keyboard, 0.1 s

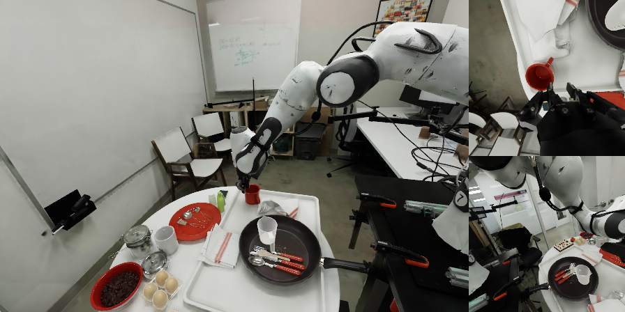R 9 587 810, 5 99 15, -49 15 -86, 40. Camera 712, -4 44 90, 100 8 0

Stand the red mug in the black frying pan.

-
